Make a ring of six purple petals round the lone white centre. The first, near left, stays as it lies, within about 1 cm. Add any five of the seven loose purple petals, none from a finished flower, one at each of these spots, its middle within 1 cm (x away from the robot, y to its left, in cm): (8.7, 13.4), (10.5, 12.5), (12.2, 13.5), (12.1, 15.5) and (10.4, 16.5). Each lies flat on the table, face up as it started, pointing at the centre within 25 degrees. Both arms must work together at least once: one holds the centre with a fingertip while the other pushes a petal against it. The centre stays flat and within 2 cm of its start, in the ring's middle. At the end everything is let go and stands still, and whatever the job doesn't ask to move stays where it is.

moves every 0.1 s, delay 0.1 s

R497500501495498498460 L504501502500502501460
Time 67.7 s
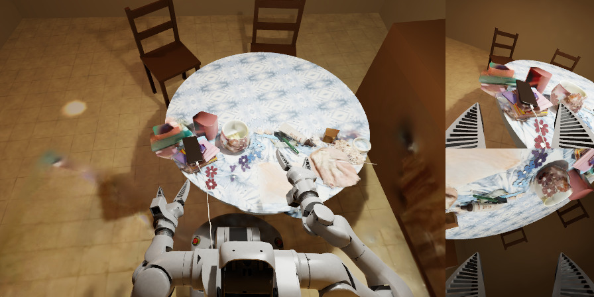C557 R563738397496536593407466510119e620747270 L442763376500535594594468512119e414718215

R494501502490496497460 L507502504499503501460
R492494509481492492460 L517504510498507503460
R487492513473489489460e555347584 L524505514498510505460
R498490516479493490460e538372566 L531507519498514506460e466514537
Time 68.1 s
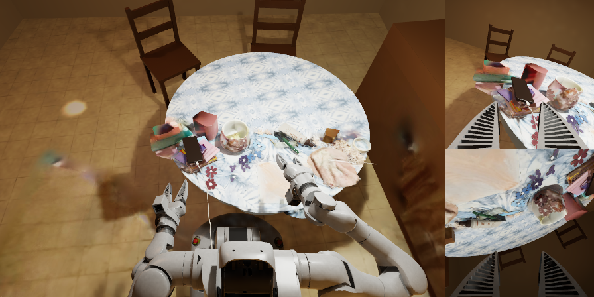C557 R556742397487558580404471506042e629733286 L448764378507537593596472504042e410721220

R500486511476493489481e513400577 L520505513499509504460e474506528
R504480517486497490500e500435563 L507500506500503502474
R492482517476492488500e487412581 L516504509498506503495
R490479516479492489500e486415572 L515505508498506503500
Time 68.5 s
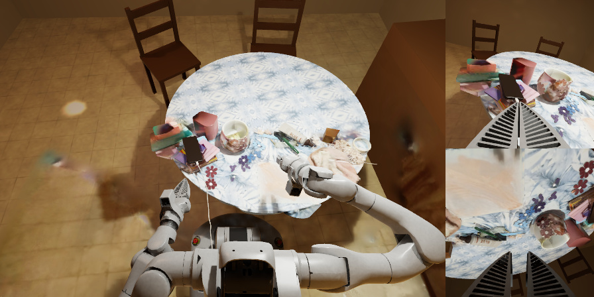C557 R554747399487573567403478505023e635711304 L456767382515540590597476495000e401724230

R482490517467488485500e467392595 L521506514499510505500
R476501518455484480500e440374616 L529512518498513506500e473507547
R474519519449481476500e415371627 L535515522498515507500e471507559
R478533522446480470500e387373632 L536517523497516507500
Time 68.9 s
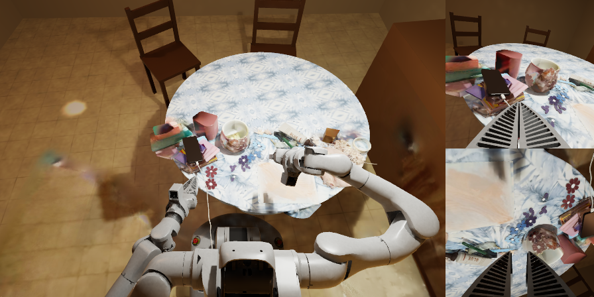C557 R545751401478584550404474502023e630707318 L465771387524544587597481482000e395727243

R487546527454483467500e379388619 L534520524497516508500
R498553536464488466500e375408601 L533521525498516508500
R505554547478495469500e387432575 L533523525499516507500
R502556552490501475500e402460552 L532525526499515508500
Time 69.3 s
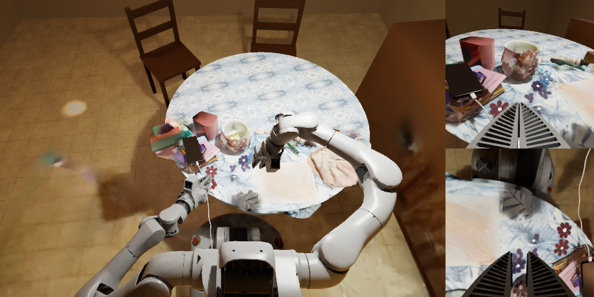C557 R530772401486599503401486494023e606696347 L483784394541552575590488458000e388729271

R492555549498504483500e420488534 L530526528499514508500
R476552536502504493500e439512519 L529524532500515508500
R472551517502503498500 L527525533500514507500
R478554508500504499500 L527526533500514507500
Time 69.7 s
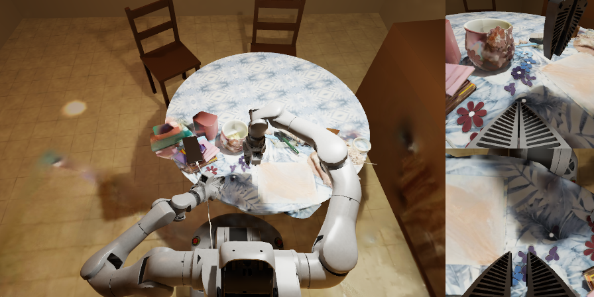C557 R526791415499600502400499499023e583693358 L496798400550560563581494442000e390732291

R483547505499504500500 L524521529500511505500
R487541503499503500500 L520515526501509504500
R492528501 L514510517500506503500
R495519499499501499500 L509505512500503502500
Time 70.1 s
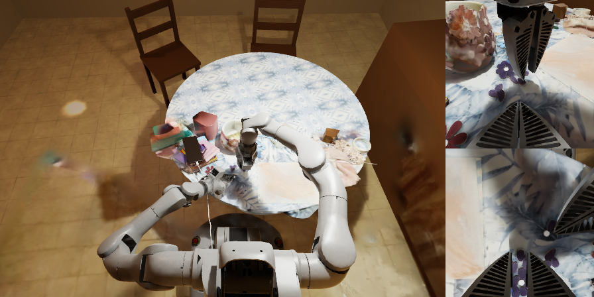C557 R519808418499600502400499505023e572704358 L506809408555565553571498429000e396737307

R499509500 L504502507
R501505499e499498500 L501500503
R502502499
R498497502
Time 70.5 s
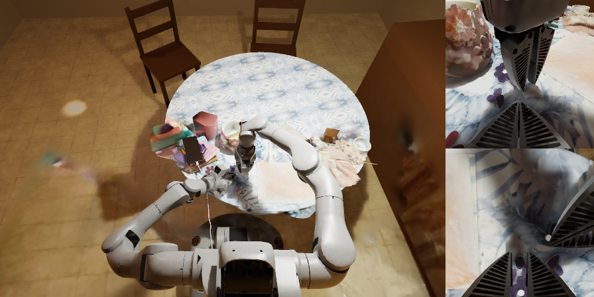C557 R519811417500600501400500505023e570706358 L507810410555565553570499429000e398737310

R498498501
hold
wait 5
R501503502
R501506504501501500500
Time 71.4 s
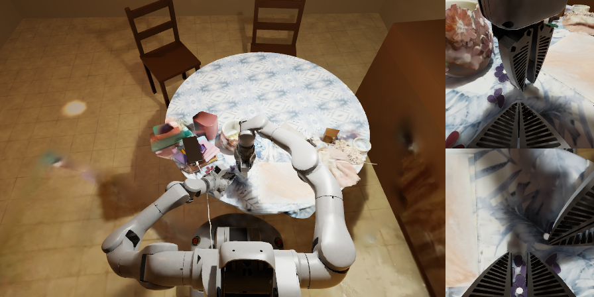C557 R518811418500600501400500505023e569706358 L507810410555565553570499429000e398737310

R502508502
R503509500
R504508500
R503507500
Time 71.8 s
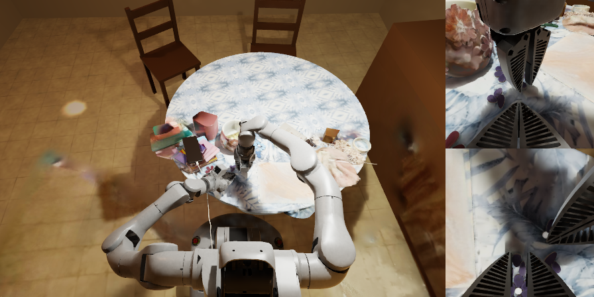C557 R518813419499600502400499506023e569707358 L507810410555565553570499429000e398737310

R503506501
R503505501
R503504500500500499495
R503503499500500499495
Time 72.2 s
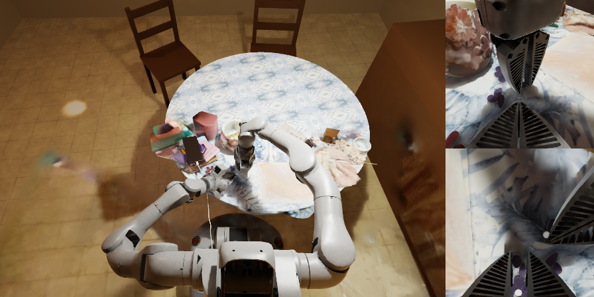C557 R518814419499600502400499507022e568707358 L507810410555565553570499429000e398737310

R504503499500500499494
R504503500500500499494
R505502501500500499494
R503502500500499499495
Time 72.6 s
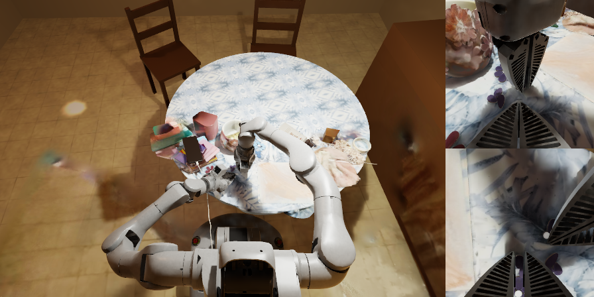C557 R518814419500600502400500507012e568708358 L507810410555565553570499429000e398737310

R502501499500499500495
R501501499500500500495
R501501499500500500495
R501501499500500500507
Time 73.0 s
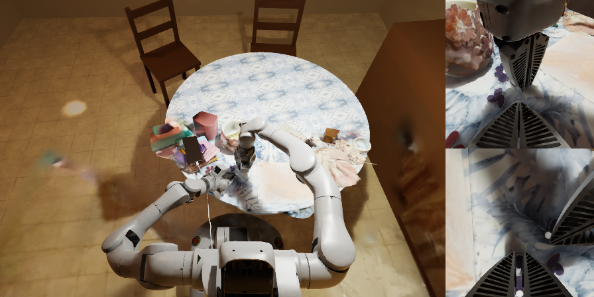C557 R518814419500600502400500507011e569707358 L507810410555565553570499429000e398737310

R501497499
R501493499
R500488500500499500500
R498485501500498500500
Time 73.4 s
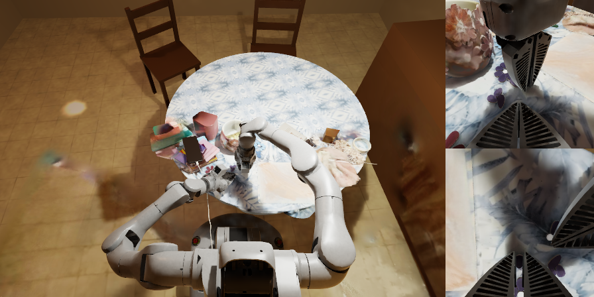C557 R519813418500600502400500506011e569707358 L507810410555565553570499429000e398737310

R497486499500487500500
R494488497500477501500
R493490496499468501500
R491491494499463501500
